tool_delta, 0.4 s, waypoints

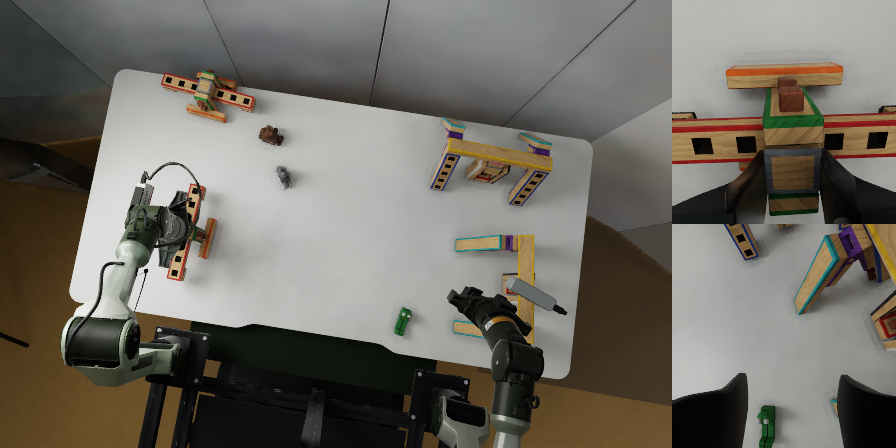R 278 1051 -21, -1 90 44, 90 20 -39, 49. L -343 1200 118, 0 100 0, 22 0 98, 31. Camera 1295, 0 99 11, 100 0 0

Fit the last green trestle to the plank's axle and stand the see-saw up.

R489539489485505481501 L500500500500500500469
